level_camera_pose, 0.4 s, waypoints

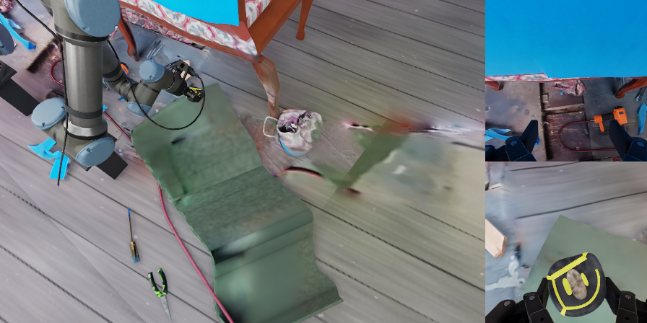R -241 1013 760, 31 89 35, 75 0 -66, 69. L -966 539 1164, 27 89 38, 82 0 -58, 88. Camera 1188, -2 92 39, 100 3 0
R440753440531589535575500434069 L258635541527589538582500442088

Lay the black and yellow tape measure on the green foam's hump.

R462752404542588521545500411029
